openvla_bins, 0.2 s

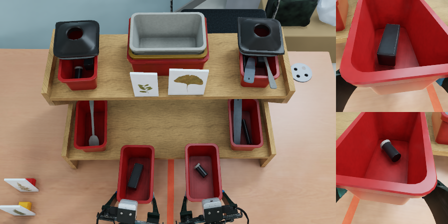R 93 214 863, -14 -71 69, 99 -13 6, 75. L -84 218 866, 14 -70 70, 99 13 -6, 74. Camera 1019, 0 -45 -90

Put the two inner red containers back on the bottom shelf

128 88 147 128 129 130 138 128 89 147 127 126 126 138
